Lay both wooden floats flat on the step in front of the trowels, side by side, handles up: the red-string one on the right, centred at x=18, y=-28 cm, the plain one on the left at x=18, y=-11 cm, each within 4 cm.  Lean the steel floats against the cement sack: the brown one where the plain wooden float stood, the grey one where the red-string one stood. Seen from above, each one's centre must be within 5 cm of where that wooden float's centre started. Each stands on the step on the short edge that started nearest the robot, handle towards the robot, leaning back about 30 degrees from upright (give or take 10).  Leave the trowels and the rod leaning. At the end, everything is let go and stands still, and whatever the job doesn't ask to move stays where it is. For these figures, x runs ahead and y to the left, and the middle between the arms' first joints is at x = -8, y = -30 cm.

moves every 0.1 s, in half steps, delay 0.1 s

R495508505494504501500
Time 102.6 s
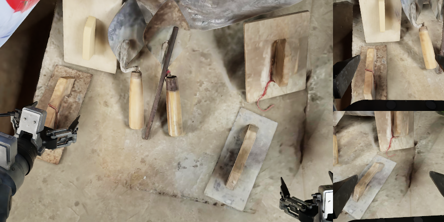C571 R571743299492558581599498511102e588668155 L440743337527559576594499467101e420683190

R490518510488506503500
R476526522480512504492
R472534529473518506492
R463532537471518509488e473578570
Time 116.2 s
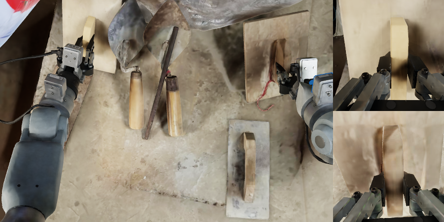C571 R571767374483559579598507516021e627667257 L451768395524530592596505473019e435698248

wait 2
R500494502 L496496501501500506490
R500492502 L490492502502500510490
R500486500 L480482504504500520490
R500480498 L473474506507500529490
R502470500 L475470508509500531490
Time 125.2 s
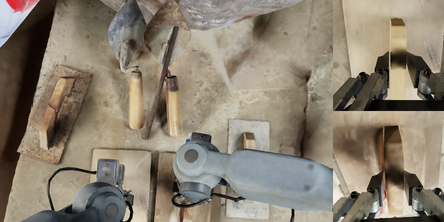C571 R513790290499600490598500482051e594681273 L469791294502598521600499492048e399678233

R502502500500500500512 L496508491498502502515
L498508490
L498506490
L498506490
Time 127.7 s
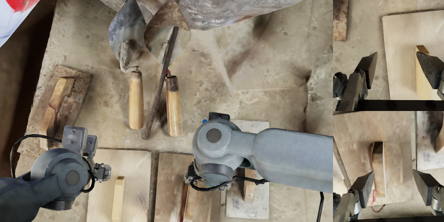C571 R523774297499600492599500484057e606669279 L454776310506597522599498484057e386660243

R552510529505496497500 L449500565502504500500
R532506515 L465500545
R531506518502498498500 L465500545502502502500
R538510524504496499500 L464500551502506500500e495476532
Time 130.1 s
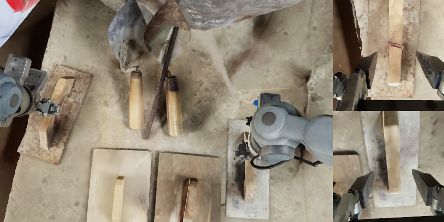C571 R551780313501600500600499490057e619659275 L424777348509596524596497473057e387647266

hold
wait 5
R500512498 L503514505500502498500
R500524498500498500500 L504530507
R499536496500498500492 L500540508500502502493
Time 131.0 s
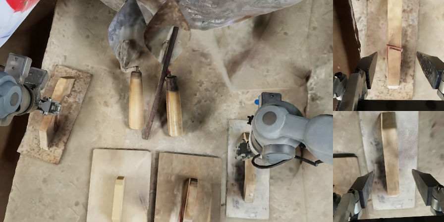C571 R552782313502600500600498491057e619660275 L426779349511596525596496472057e388649267

R499538494500498500492 L497540507500500502493
R499534494500500500495 L499536504500500500494
R497526495 L495530503e516504523
R497520497 L494524501e513498522
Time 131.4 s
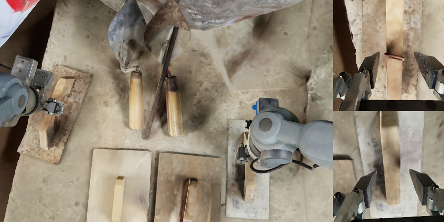C571 R552789313501600501600499492050e617663275 L427786351512596525596496472050e391652270

R497516497 L495516503
R497514497 L497514505
R497514497 L497514505
R498514498500498500500 L497516503
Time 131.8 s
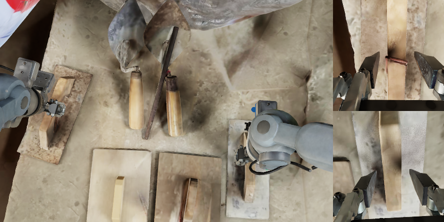C571 R552791313501600501600499492050e615664275 L427789352512596525596496472050e393652273

R497510497 L496514499
R497508497498500500460 L498510498498500502460e507494515
R495508497498500500460 L498508498500502502460e505492515
R495504497500500500461 L497502503500502502460
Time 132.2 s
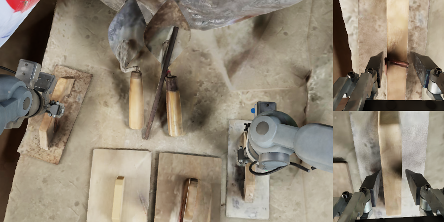C571 R552793313502600500600499492024e615664275 L427791352511596525596496471023e395653275

R497502497500500500477 L496502499500500500477
R497502497500500500476 L496502501500500500477
R497502497500500500476 L496502501500500502477
R497502497 L496502501
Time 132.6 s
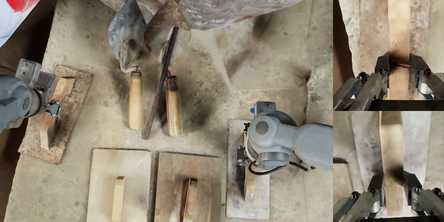C571 R552793313502600500600499492024e614665275 L427791352512596525596496471023e395652275

R497502497 L496502499
R497502497 L496502499
R497502497 L496502501
R497502497 L496502501
R497502497 L496502501
R497502497 L496502501
R497502497 L496502501
R497502497 L496502501
R497496497 L496494501
R497488497 L496488501
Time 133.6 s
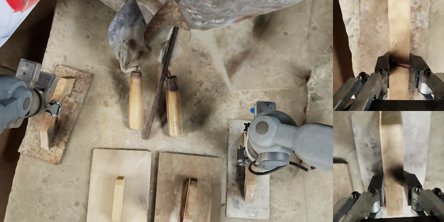C571 R552793313502600500600498492024e616664275 L427791352511596525596497471023e393651274

R500464510508500500490 L500462510509500496490
R504440528518498500490 L505438521517500494490
R507430550529498500490 L512430536526500490490
R505432558535498500490 L527430545534502486490
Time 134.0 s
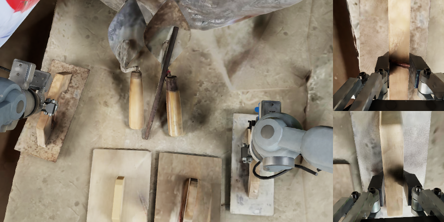C571 R554784318503599512600498493024e620661273 L426782355514593535596497471023e390648271

R507444560535498500490 L528442543534502486490
R509454557533496501490e525496474 L523454540532502487490
R502474536521498501490e514504480 L514472526521502491490
R502476536521500501490 L512474528521502493490
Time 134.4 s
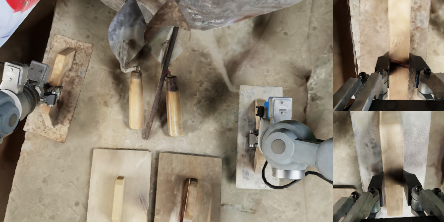C571 R557775330503593536600499494024e625658269 L431773363522581555595496468023e386646266

R506468554531498501490 L519466541528502489490
R509476539521500501490 L515472529521500491490
R510482535518500500490 L511478530521500493490
R508476555529498500490 L516472544528500489490
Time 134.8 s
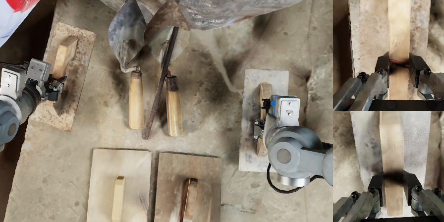C571 R559771338503587550600499495024e627658267 L434769368527571565594495467023e387648265

R510480545523500501490 L512476536521500491490
R514488542518500500490e503512485 L512482534519500494490
R516484560527498500490e498518484 L516476545527500492490
R514484554523500501490 L517480539523502491490
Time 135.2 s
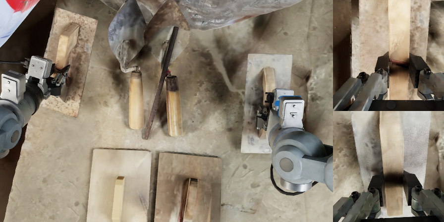C571 R561767349502576565600500497024e627659266 L438765376531557576594495465023e389653265

R518488553522502499490 L515486538521502491490e520538499
R517486566527500500490 L513484546527500492490e529548502
R513490559523500501490 L514484544523498493490
R516494552518500500490 L510490537519498494490
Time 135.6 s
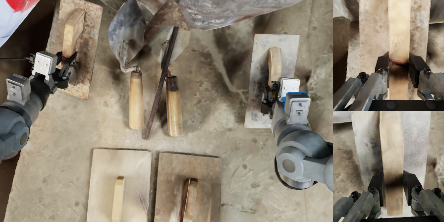C571 R565765360502565576600500497024e626662265 L443763382535543583593495463023e394660267

R511494547518500500490 L506486538519500494490
R510492543516500500490e487520495 L506488534517500494490
R508494535512500499490e488520492 L502490528514498497490
R507492531513502501490 L499490523510498498490e521530493
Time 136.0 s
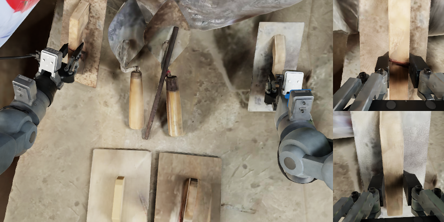C571 R568765368502557582600499498024e624664265 L445762388537532587593496463023e400667268

R501490524509500502490 L500490516507500496490e514524489
R500494518506500501490 L496488517507498496490
R501492520508500500490 L498490517508498498490
R499490521509500502490 L502488516507498496490
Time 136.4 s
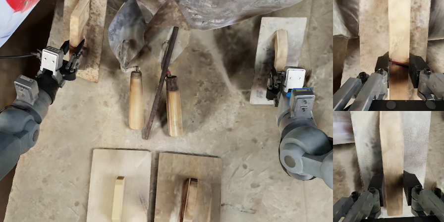C571 R569764371502552585600499498024e623666265 L445762390537528588593496462023e403671267

R500492518507500503490 L503490514507500496490
R501492520506500501490 L502490516508500498490e517522492
R500490518506502501490 L497490515506498499490e514522489
R497490513 L494488512
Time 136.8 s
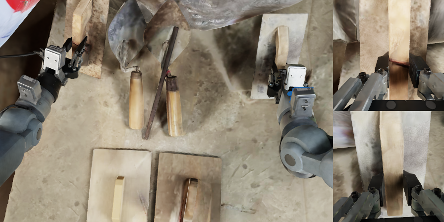C571 R570764374502550587600499499024e622667265 L447762392538525589592496462023e406674267

R495490507 L494490508
R497492507 L495492505
R497492507 L497492505
R495490507 L499490504
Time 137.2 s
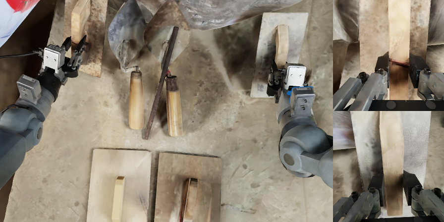C571 R570764374502550587600499498024e621667265 L446762392537525589593496462023e407675266

R495490507 L499490506
R495490507 L499490506
R495490507 L499490504
R495490507 L499490504
R495492505 L499490506
R497496503 L499490506
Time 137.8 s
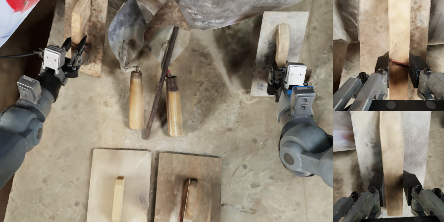C571 R569763374502549587600500498024e621667265 L446762392537525589593496462023e407675266

L497490507
L497490507
L497488507
L499488506
L499488506
L499490506
L499490506
R501502504 L500492510
R500504510 L502494516
R499508515 L504494520
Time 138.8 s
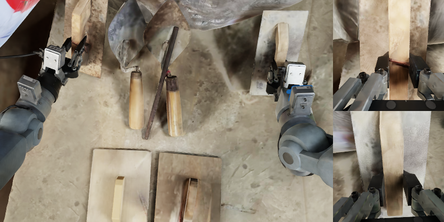C571 R569764376502549587600500498024e620668266 L447763392538525589592496462023e408676267

R501508514502498500490 L503494522
R503508514 L501494522503500497490e521516501
R505508511 L501494520e520518499
R500510508 L493496516
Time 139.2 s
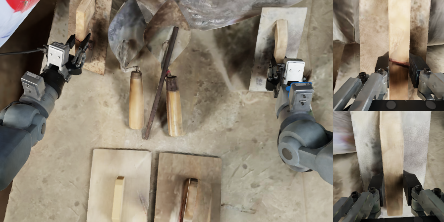C571 R569765379501548588600499499024e618669267 L449763395538524589592495462023e412678268

R499508506 L494498512
R500508502500500500534 L498498509500500500535
R502508500500500500534 L499496506502500500535
R499510496498500500529 L499496504502500500530
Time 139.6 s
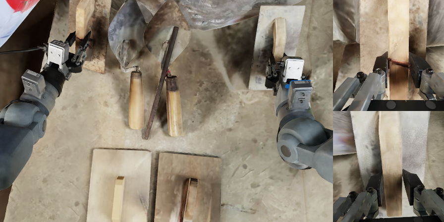C571 R569765380501546589600500499052e617669267 L448763396538523589592496462050e413679268

R500512492498500500511 L498500500500500500512
R500510492 L496500501
R500512492
R500512492
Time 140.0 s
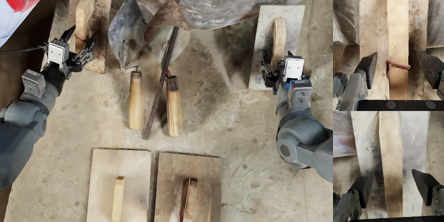C571 R569765380501546589600500498058e617669267 L448763396538523589592496462056e414679269

R500512492
R500510492
R500510492
R500508492
R500508492
R501508494
R501508494
R501508494
R501508494
R501508494
R503508493
R501508494
R501506496
R502504498
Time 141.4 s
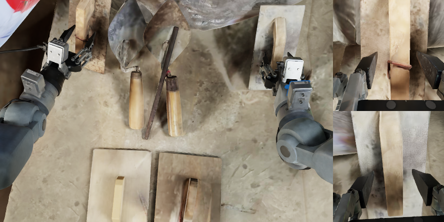C571 R569766380501547588600500499058e617669267 L448763396538523589592496462056e413679268

R502504498
R502504498
R502504498
R499502496
R499502496
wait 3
R501490479 L492496481
R501480461 L483490463
R496470446 L479486445
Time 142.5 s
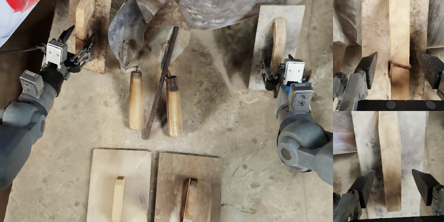C571 R570763374502547588600499498058e621667265 L444762392537523590593496462056e408677264

R491462441 L485480436
R491462443 L490482437e451484439
R490442447 L491462441e446474434
R490422449e546470459 L484434446
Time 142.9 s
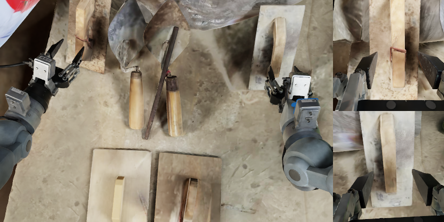C571 R570756364502548588600499498058e628663260 L441758381538524589592496462056e399672256

R489424470e537474465 L490430465
R491440486 L507446478
R495468495 L514474489e487490480
R497484503 L505492495e499504486
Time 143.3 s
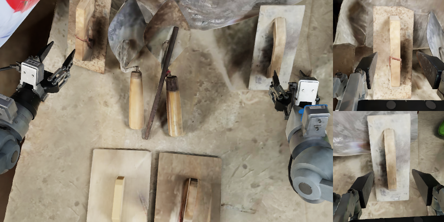C571 R569745359501548588600500499058e633659256 L439747377538523589592496462056e390665250

R499492506 L503500497
R501494506 L506500499
R501494506 L506500499
R501494506 L506500499
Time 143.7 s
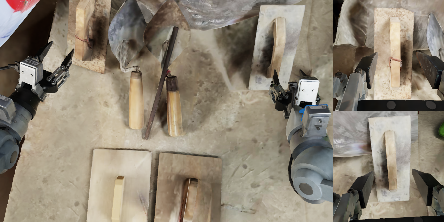C571 R569745359501548588600500499058e634659255 L439747377538523590592496462056e390665248

R501494506 L506500499
R501494504 L506500499
R499496504 L504500499
R498496502
R498496502
hold
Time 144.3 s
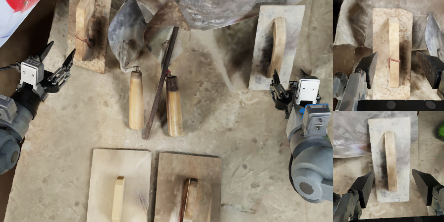C571 R569745359501547588600500499058e634659255 L439747377538523589592496462056e390665248

hold
hold
hold
hold
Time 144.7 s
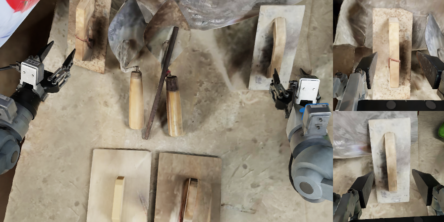C571 R569744359501547588600500499058e634659256 L439747377538523589592496462056e390665248

hold
hold
hold
hold
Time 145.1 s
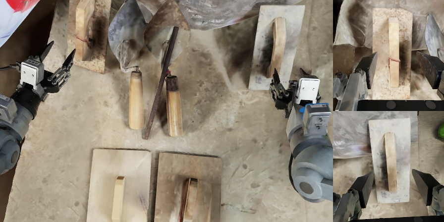C571 R569744359501547588600500499058e634659256 L439747377538523589592496462056e390665248

hold
hold
hold
hold
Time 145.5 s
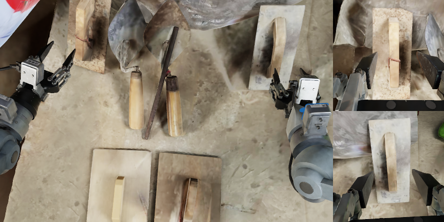C571 R569744359501547588600500499058e634659256 L439747377538523589592496462056e390665248

done
